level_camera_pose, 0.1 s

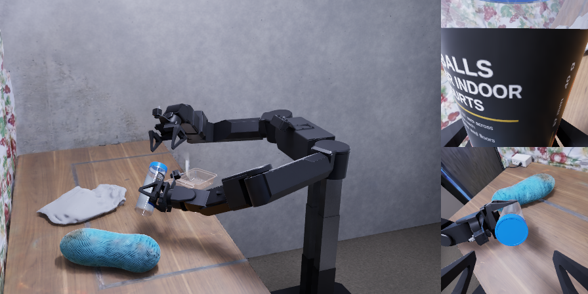R -208 608 1661, -25 56 -79, -85 26 45, 90. L -258 725 1515, -96 0 26, 16 82 55, 60. Base. Camera 888, 0 34 94, 100 0 0
R448652665475556421415526545090 L435681629404500526516582555060 B500500500

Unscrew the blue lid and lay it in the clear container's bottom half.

R448657659477556420414527544086 L435681629404501527516582555019 B500500499
